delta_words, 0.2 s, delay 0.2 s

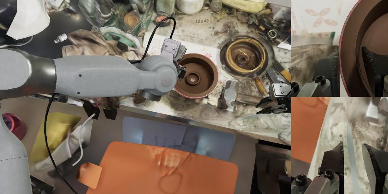R 343 1020 326, -49 87 -7, -5 5 100, 21. L 93 1031 471, 21 87 45, 91 -1 -41, 21. Camera 1098, 0 94 34, 100 0 0

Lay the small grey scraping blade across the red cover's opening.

R right 2 down 15 tipaway 1 ccw 4 tipright 2 close 1 L right 1 down 6 away 3 tipaway 0 close 21
